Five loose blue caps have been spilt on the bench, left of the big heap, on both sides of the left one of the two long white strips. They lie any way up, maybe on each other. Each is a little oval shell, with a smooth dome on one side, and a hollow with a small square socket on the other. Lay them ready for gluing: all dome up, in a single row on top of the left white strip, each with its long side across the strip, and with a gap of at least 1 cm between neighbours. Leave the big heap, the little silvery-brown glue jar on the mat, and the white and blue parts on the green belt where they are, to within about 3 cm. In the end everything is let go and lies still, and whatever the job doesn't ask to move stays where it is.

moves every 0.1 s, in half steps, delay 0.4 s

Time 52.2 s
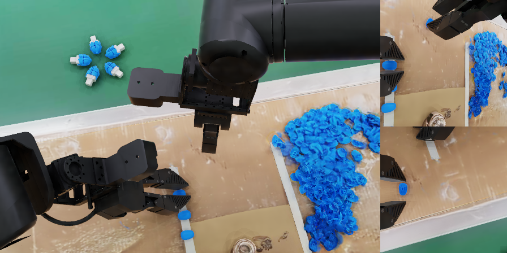C569 R509688318500600500511500599034e572586301 L496691291562577513520500402022e392608236

R502504500500500500483 L488466512492494490500
R498502500500500500483 L476472518483488483500
R500500500500500500487 L463480526479482480500
R500502500500500500494 L466480520478482478500
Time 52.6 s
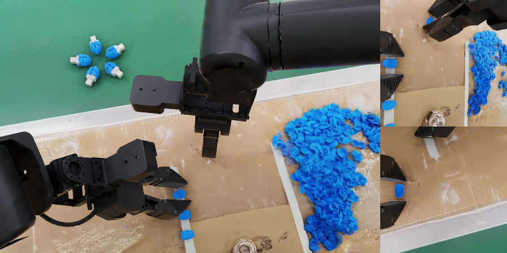C569 R509692317500600500511500599034e572586301 L496688290563577512521499402029e392608235

R500490500501500508494 L464482522477482480500
R498476500503502519494e555484498 L466482522479482480500
R498466502505504529504e589486491 L466480522479482480500
R500462500506504534500 L466480520477482480500
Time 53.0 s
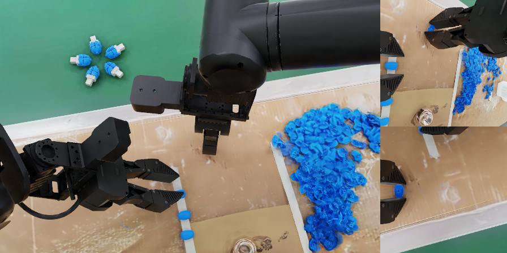C569 R509692317500600500511500599023e574585301 L491683293572569507528480406029e390607232

R499462496508504536500 L466478522477482480500
R495462493508502536500 L466478522479484480500
R494464487506502536500 L466480522479484480500
R492466486506504536500 L466478522480482478500
